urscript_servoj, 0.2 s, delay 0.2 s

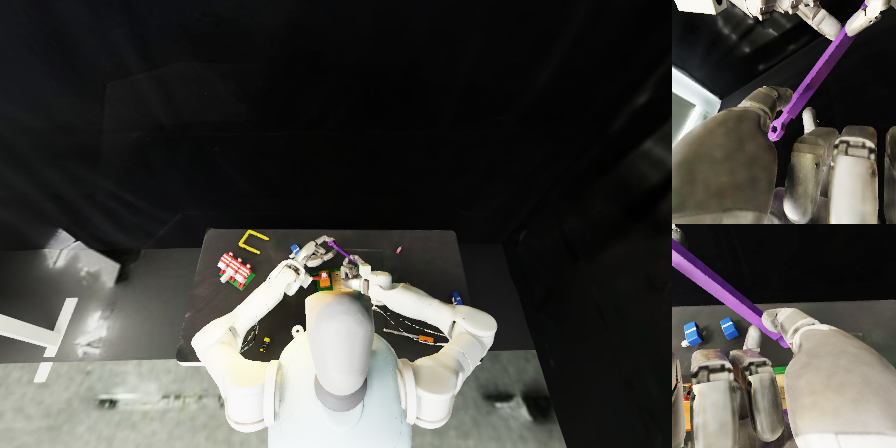R joints 62 -46 7 104 107 -17 23, 513 -58 167, 97 22 -6, 21 -77 60, 8, tips -32 -88 197, -30 -100 197, -18 -76 102, 2 -77 94, 20 -85 82. L joints 47 -38 28 85 -55 -10 8, 523 3 231, 7 -100 -5, 98 8 -20, 22, tips -44 85 194, -44 113 194, -20 77 100, 0 79 94, 18 86 83. Camera -91 25 1366, 54 -2 -84, -2 -100 1
servoj([1.0828, -0.7969, 0.1291, 1.8233, 1.8693, -0.2953, 0.4045]) # right
rq_move(234) # right
set_thumb([-0.032, -0.088, 0.197]) # right
set_index([-0.030, -0.100, 0.197]) # right
set_middle([-0.018, -0.076, 0.102]) # right
set_ring([0.002, -0.077, 0.094]) # right
set_little([0.020, -0.085, 0.082]) # right
servoj([0.8212, -0.6560, 0.4827, 1.4784, -0.9656, -0.1685, 0.1468]) # left
rq_move(197) # left
set_thumb([-0.044, 0.085, 0.194]) # left
set_index([-0.044, 0.113, 0.194]) # left
set_middle([-0.020, 0.077, 0.100]) # left
set_ring([0.000, 0.079, 0.094]) # left
set_little([0.018, 0.086, 0.083]) # left

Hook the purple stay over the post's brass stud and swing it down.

rq_move(255) # right
servoj([0.8273, -0.6292, 0.4739, 1.4722, -0.9776, -0.1855, 0.1322]) # left
rq_move(193) # left
set_index([-0.043, 0.113, 0.194]) # left
